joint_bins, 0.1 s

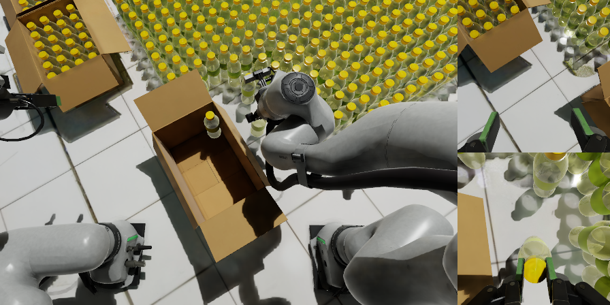R joints 42 -5 -10 -152 -9 165 17, 420 -121 165, 28 13 -95, 43 -90 0, 30. L joints 5 -63 7 -161 2 127 10, 349 446 403, 48 1 -88, 1 -100 0, 91. Camera 59 -45 929, 28 4 -96, 1 -100 -4

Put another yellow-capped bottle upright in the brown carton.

128 129 128 129 128 128 128 1 128 128 128 128 128 128 128 255
